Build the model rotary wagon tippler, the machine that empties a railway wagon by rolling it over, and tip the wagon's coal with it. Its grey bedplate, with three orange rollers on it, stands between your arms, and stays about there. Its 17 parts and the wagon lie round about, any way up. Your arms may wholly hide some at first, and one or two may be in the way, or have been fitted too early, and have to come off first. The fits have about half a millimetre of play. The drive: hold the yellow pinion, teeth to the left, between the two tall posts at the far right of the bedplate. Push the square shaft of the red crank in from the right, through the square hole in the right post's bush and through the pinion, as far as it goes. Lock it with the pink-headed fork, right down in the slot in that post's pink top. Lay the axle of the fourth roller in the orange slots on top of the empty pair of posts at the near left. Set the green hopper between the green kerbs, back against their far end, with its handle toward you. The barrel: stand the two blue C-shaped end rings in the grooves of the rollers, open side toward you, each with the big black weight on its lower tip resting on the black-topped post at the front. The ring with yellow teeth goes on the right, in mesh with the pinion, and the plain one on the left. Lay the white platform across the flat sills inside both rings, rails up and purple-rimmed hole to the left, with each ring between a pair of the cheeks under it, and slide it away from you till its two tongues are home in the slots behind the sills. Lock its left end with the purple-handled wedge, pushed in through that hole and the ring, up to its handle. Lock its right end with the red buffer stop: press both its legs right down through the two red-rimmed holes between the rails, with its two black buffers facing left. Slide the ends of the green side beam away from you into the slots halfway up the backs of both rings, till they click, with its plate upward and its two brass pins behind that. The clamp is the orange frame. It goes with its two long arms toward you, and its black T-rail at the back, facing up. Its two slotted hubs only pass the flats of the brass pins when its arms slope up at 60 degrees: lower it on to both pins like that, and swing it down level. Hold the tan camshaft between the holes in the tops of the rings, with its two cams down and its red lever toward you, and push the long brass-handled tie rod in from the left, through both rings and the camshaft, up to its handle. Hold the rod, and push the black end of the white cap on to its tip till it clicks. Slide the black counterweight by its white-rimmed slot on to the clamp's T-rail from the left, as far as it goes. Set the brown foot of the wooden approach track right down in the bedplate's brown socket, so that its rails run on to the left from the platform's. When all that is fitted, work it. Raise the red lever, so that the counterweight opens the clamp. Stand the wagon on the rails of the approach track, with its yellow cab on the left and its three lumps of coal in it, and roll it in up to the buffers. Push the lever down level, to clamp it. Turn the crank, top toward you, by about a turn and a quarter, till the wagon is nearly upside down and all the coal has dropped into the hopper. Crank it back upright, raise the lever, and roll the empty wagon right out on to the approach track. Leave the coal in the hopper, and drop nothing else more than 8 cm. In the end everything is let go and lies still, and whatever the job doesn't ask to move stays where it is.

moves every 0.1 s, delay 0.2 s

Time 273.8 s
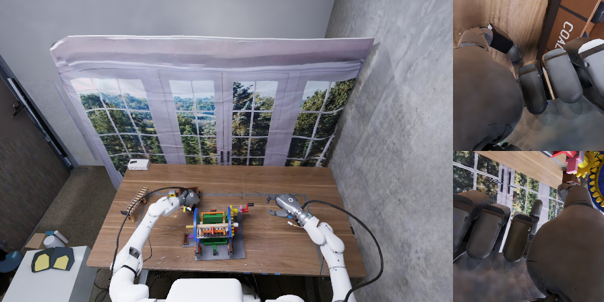C545 R554770416452581532505539408028e602751289 L446824445477597512546500589026e402748335

L501500500500500500477
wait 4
L500482500
L500464500
L501446501501502499490
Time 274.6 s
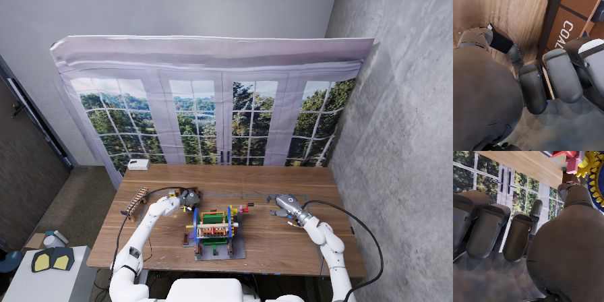C545 R554770416452581532505539408028e602751289 L446823444476596512546501589026e401748335

L502440500501503499490
L506437498502507499490
L509437496503510500490
L512442492503514500490
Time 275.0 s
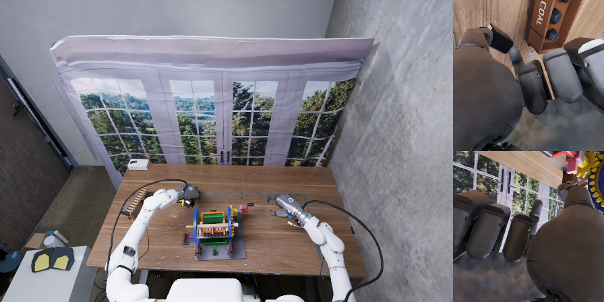C545 R554770416452581532505539408028e602751289 L447804443477597511549501587026e397744335

L515446488503518500490
L516456487502519501490
L516464487502519501490
L516474486502519501490
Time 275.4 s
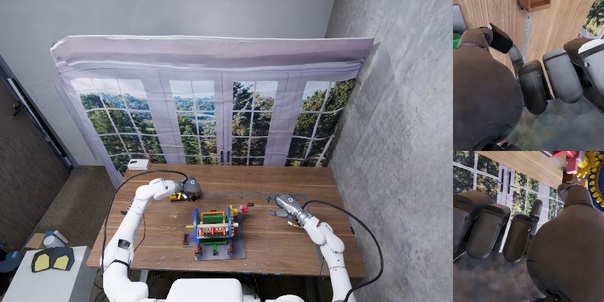C545 R554770416452581532505539408028e602751289 L453782438480596519567499574026e394737339

L518478485502520500490
L519481485501520500490
L519483485501519500490e504473516
L518486486502519501490e504473515
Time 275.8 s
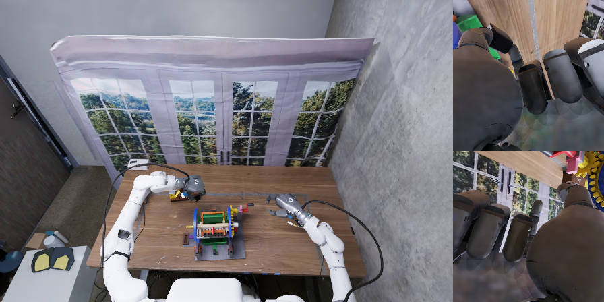C545 R554770416452581532505539408028e602751289 L460773431485595526585499552026e396729346

L515491484502520502490
L517493484501520501490
L519492484501519500490
L511504487501514502490
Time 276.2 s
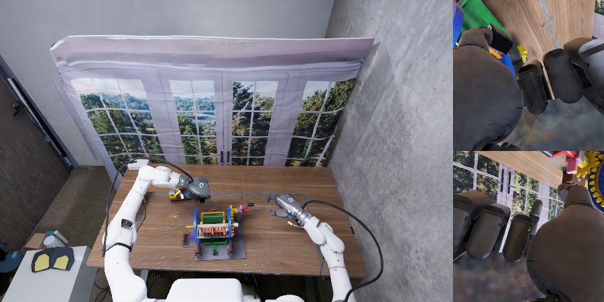C545 R554770416452581532505539408028e602751289 L468768425493595531597499526026e399720352

L506516488500510502490
L505518490499506501490
L504512493500503500490e495493499
L502510496e492491498
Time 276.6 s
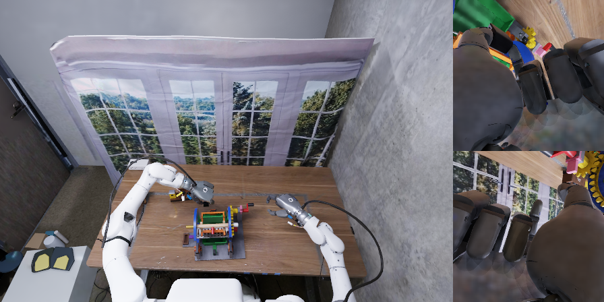C545 R554770416452581532505539408028e602751289 L473770421497594533600500508026e400712355

L497511497
L500509497
L501507498
L500508497e495492499
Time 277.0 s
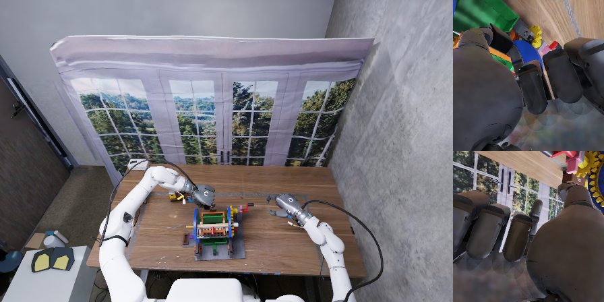C545 R554770416452581532505539408028e602751289 L474775419498594534600500506026e398711354

L499508497e495489499
L498507498
L499504499
hold
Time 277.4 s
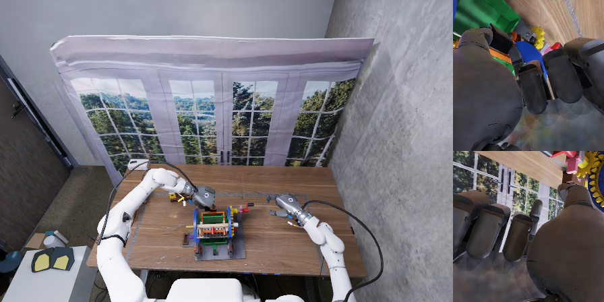C545 R554770416452581532505539408028e602751289 L474778419498594534600500507026e397709354

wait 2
L500500499
L500501497
L500503496
L501504495e498493500
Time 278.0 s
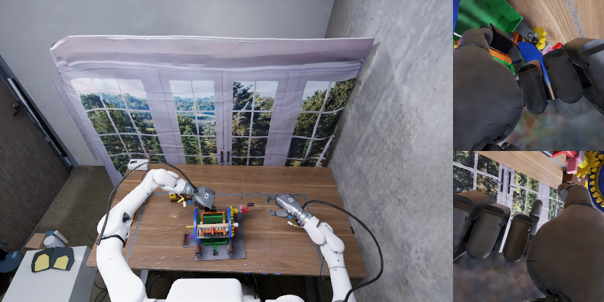C545 R554770416452581532505539408028e602751289 L474778418498594534600500506026e397709354

L502503497e499491501
L502503498
L504502499
L506500500
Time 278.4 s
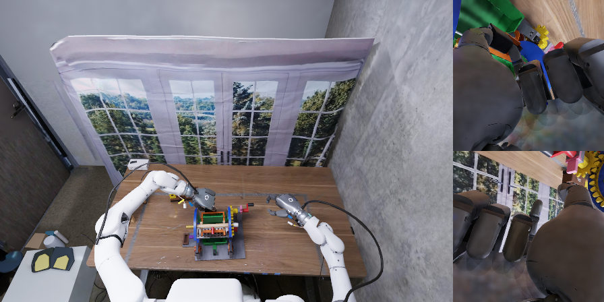C545 R554770416452581532505539408028e602751289 L474780417498594534600500507026e395708353

L506500501e505493504
L506499501e505492504
L502500500
hold
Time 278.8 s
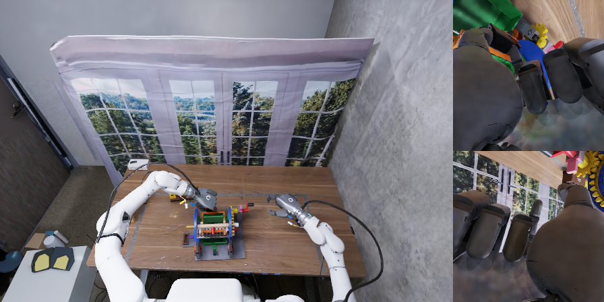C545 R554770416452581532505539408028e602751289 L476780417498594534600499507026e396707354

hold
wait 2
L503499500
L505499501499501500490
L506499501
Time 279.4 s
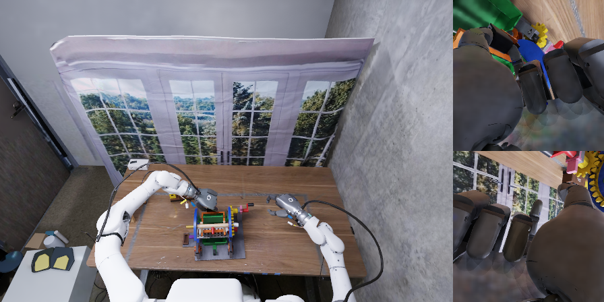C545 R554770416452581532505539408028e602751289 L476780417498594534600500507026e397706354

L505500501
L503500500
L502499500e500495501
Le500495501
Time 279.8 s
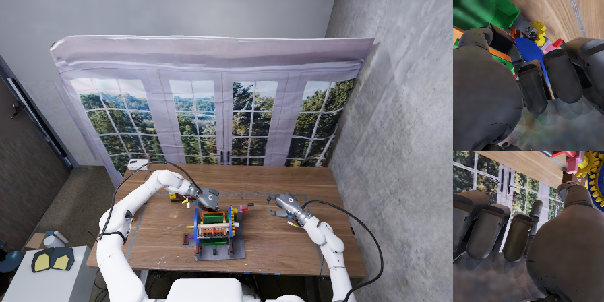C545 R554770416452581532505539408028e602751289 L478780418498594533600500506026e399706355

hold
hold
L503499500
L505499500
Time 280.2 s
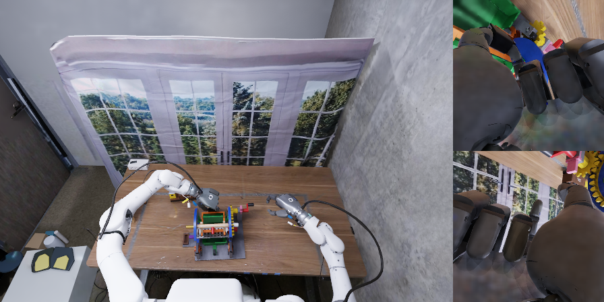C545 R554770416452581532505539408028e602751289 L479780418498594533600500506026e399704356

L507499500
L508499500
L506499500
L505499500
L505499500
